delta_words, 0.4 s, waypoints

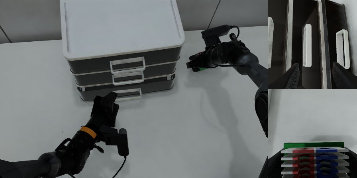R 245 880 484, -11 92 37, 95 -1 30, 78. L -58 786 296, 41 32 86, 5 93 -37, 46. Camera 950, 0 92 39, 100 0 0

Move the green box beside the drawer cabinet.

R right 11 down 28 away 73 tipaway 3 cw 10 tipleft 1 close 11 L right 3 up 2 away 2 tipaway 1 close 1
